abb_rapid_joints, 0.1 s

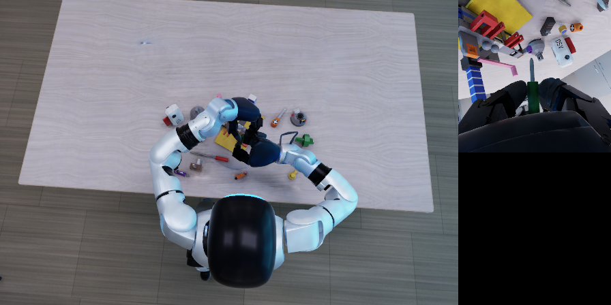R joints -44 -54 48 -13 -84 -14 -51, 258 -1 185, 57 56 -61, -46 83 33, 12, tips -16 79 126, -14 98 123, -51 51 53. L joints -79 37 -48 4 4 17 -56, 265 -9 211, -54 3 -84, 39 -87 -28, 19, tips 1 70 125, 2 95 130, 43 43 56. Camera 31 27 996, 23 1 -97, 3 -100 0
T_ROB_R: MoveAbsJ [-43.9,-53.7,48.0,-13.1,-83.6,-14.3,-51.0], vmax, fine, tool0;
T_ROB_R: g_MoveTo 12.4;
T_ROB_R: Set_thumb [-15.6,79.5,125.5];
T_ROB_R: Set_index [-13.6,98.0,123.1];
T_ROB_R: Set_middle [-51.3,50.9,53.5];
T_ROB_L: MoveAbsJ [-79.1,36.8,-48.5,3.6,3.7,17.4,-55.8], vmax, fine, tool0;
T_ROB_L: g_MoveTo 19.0;
T_ROB_L: Set_thumb [1.5,69.6,125.3];
T_ROB_L: Set_index [2.5,95.0,130.4];
T_ROB_L: Set_middle [42.7,42.5,56.4];

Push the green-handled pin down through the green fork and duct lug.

T_ROB_R: g_MoveTo 0.0;
T_ROB_R: Set_thumb [-15.6,79.5,125.4];
T_ROB_R: Set_index [-13.7,98.3,123.2];
T_ROB_R: Set_middle [-51.3,50.9,53.4];
T_ROB_L: MoveAbsJ [-79.1,36.7,-48.4,3.6,3.7,17.5,-55.9], vmax, fine, tool0;
T_ROB_L: g_MoveTo 0.0;
T_ROB_L: Set_thumb [0.6,73.2,124.3];
T_ROB_L: Set_index [1.6,91.4,129.1];
